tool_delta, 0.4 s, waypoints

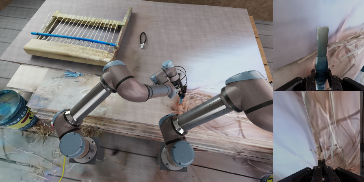R 795 828 429, -39 90 20, -46 -1 -89, 3. L 383 1055 525, 50 76 -43, 69 -64 -33, 31. Camera 1107, 1 88 47, 100 -1 0

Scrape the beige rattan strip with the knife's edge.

R608548538497525490497 L509500457511498499469
